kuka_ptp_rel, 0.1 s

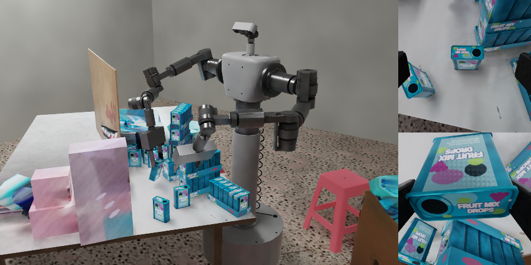R joints -17 93 17 -46 75 83 103, 556 -53 136, -3 21 -98, -85 -52 -8, 73. L joints 3 59 -1 -62 -127 74 75, 580 266 242, -10 -64 -76, -99 16 -1, 94. Camera 1334 1479 922, -53 -78 -34, -83 56 0

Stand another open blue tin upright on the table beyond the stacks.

R: PTP_REL {A1 -0.61, A2 0.98, A3 0.27, A4 1.95, A5 0.11, A6 -2.66, A7 5.26}
R: GRIP(60.8)
L: GRIP(94.0)
